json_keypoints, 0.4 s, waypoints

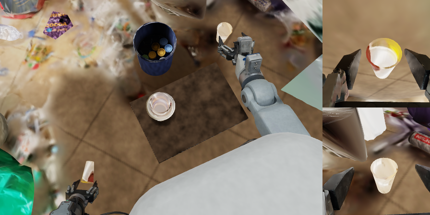R 504 -416 150, 88 -23 -42, -25 -97 0, 84. L 246 265 25, 43 -22 -88, 46 89 0, 59. Camera 104 38 1207, 23 -10 -97, -41 -91 0
{"right": {"points": [398.9, -388.0, 201.2, 517.1, -365.7, 150.1, 490.7, -465.9, 150.3]}, "left": {"points": [194.5, 291.2, 130.3, 264.0, 299.8, 25.2, 227.5, 230.0, 24.9]}}

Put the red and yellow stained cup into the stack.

{"right": {"points": [424.8, -414.6, 164.9, 539.0, -382.9, 114.6, 526.4, -475.6, 114.4]}, "left": {"points": [194.5, 291.2, 130.3, 261.6, 295.3, 25.1, 229.9, 234.5, 24.8]}}
